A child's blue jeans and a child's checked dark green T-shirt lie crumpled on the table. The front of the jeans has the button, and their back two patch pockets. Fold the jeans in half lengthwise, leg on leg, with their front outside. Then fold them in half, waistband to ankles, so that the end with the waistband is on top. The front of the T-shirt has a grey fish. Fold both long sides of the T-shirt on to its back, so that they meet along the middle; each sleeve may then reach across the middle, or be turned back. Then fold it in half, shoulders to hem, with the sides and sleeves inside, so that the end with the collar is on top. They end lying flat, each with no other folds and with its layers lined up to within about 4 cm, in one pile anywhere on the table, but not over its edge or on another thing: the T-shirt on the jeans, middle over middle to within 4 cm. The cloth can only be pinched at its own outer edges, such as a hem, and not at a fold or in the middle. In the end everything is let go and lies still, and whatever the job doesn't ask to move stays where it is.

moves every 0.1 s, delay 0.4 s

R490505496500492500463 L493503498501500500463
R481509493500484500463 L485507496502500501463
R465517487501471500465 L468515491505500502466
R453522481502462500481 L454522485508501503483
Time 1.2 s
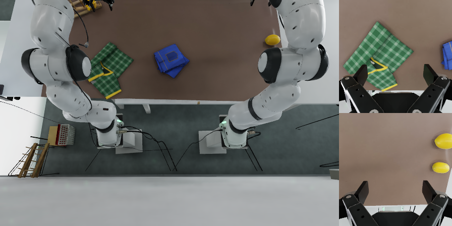C576 R616702448501600491600499497088e607649338 L413709445506599485600495505087e402650336

R440527472503451500495 L443525478510501504500
R432530465503443500500 L438525472511502505500
R428532460504438500500 L449520472510502505500
R428534459504436500500 L460516474509502504500
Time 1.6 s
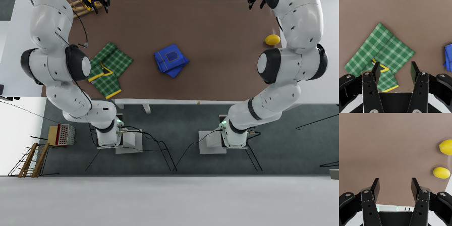C576 R610705448501599490599500513053e606649337 L409711446506599487600495506051e402650335

R429535459504435500500 L478509480506502504500
R431535460504435501500 L489504486504502503500
R432535462503435501500 L495501491503502503500
R432535463503436501500 L496499495503502502500
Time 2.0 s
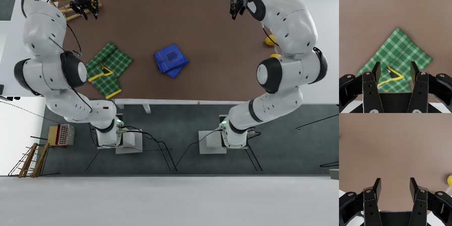C576 R588715442504600492577502564051e604647330 L393719443503600495600497505050e400648327

R431534464502436501500 L496499496502502502500
R430534465502436502500 L496498495502502502500
R429533466502435502500 L497498495
R428533467501436502500 L498498496
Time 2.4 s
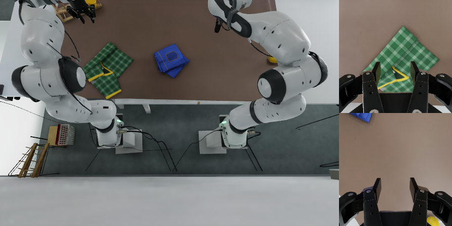C576 R565726432505600497521502598051e603646323 L389720440502600498600498505050e400647321

R426535468500436502500 L500499497
R424537470499436502500
R422538471498436502500
R420539472497436502500 L501501502
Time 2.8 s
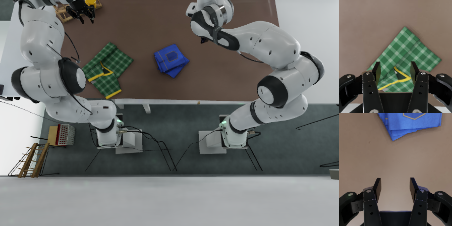C576 R542736423504600501456501590051e600646321 L388720439501600499600499504050e400647320

R419538473496437502500 L500501502
R418536474496437501500 L500500502
R423534478497443501500 L499500502
R428534481497448501500 L500500502
